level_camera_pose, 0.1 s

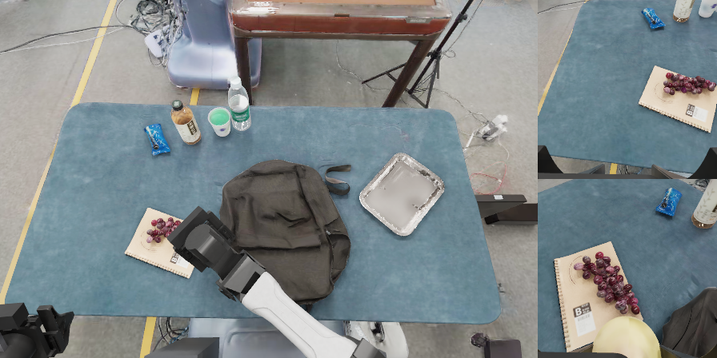R -159 751 135, -57 66 50, 66 -1 76, 63. L -424 641 -38, -10 69 72, 99 7 8, 50. Camera 878, 0 92 38, 100 0 0
R460688284443566550566499576063 L394660240490569572599507508050

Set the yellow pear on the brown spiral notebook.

R452687281438564545559501580056
